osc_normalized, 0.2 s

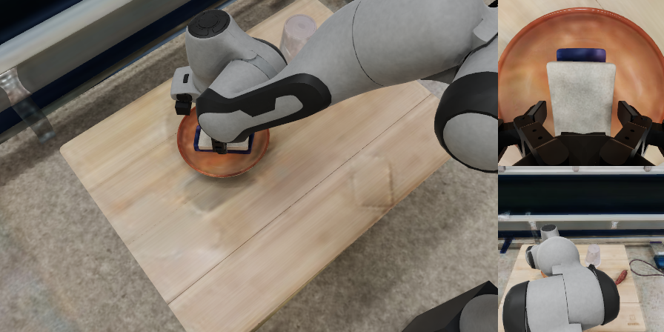R 656 140 57, -1 -1 -100, 71 -71 0, 85. Camera 213 420 890, 37 -29 -89, -64 -77 -2

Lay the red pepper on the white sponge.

[-0.004, -0.006, 0.100, 0.000, 0.000, 0.000, -0.94]
